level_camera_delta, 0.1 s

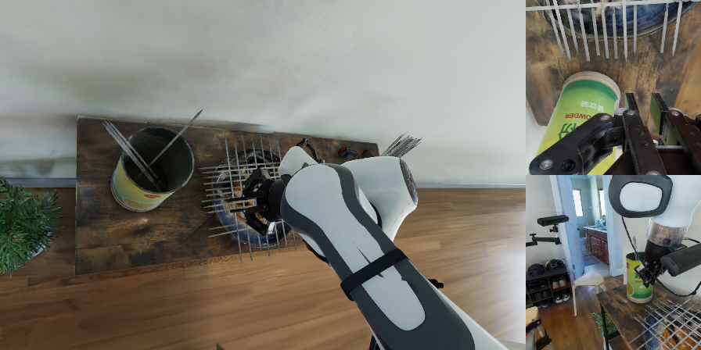R 269 587 114, -34 94 3, 12 7 -99, 19. Camera 769, 47 84 27, 87 -49 0

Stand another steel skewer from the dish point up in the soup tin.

R515555515498492467499
